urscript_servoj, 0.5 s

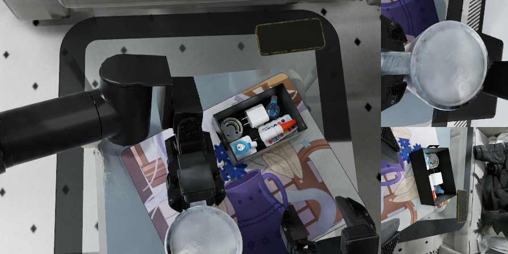R joints 58 -9 -3 -144 -6 27 3, 264 -225 156, 80 12 -59, 14 -99 -1, 82. L joints -75 22 -103 -85 10 -21 -79, 262 -7 167, -54 -8 -84, -15 99 0, 29. Camera 187 10 1065, 24 -1 -97, -4 -100 0
servoj([1.0086, -0.1583, -0.0537, -2.5100, -0.1123, 0.4705, 0.0458]) # right
rq_move(0) # right
servoj([-1.3094, 0.3800, -1.8053, -1.4881, 0.1716, -0.3586, -1.3760]) # left
rq_move(165) # left

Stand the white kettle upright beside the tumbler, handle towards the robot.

servoj([-1.3715, 0.4257, -1.7775, -1.6068, 0.2334, -0.2859, -1.4159]) # left
rq_move(255) # left
